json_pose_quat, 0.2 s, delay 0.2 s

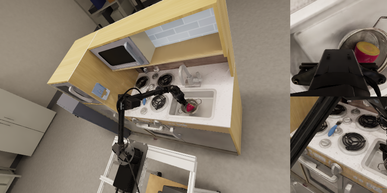R 360 -167 51, -6 -15 -99, -44 -88 16, 8. Camera -13 -501 791, 40 60 -69, 28 -80 -53
{"arm": {"position": [0.360, -0.167, 0.051], "rotation": [0.080, 0.971, -0.227, -0.012], "gripper": 0.008}}

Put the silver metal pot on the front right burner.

{"arm": {"position": [0.360, -0.160, 0.074], "rotation": [0.078, 0.971, -0.224, -0.018], "gripper": 0.000}}
